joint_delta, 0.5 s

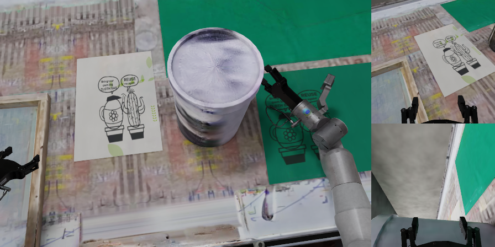R joints 33 28 -16 -53 114 37 11, 666 -278 161, 86 51 -1, 2 -4 -100, 70. L joints 9 58 -34 -104 -31 56 -49, 465 423 244, 75 -33 -58, -41 -91 -1, 70. Camera 114 52 1071, 42 -6 -90, -13 -99 0

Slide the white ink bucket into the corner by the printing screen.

R526493468529540486476500
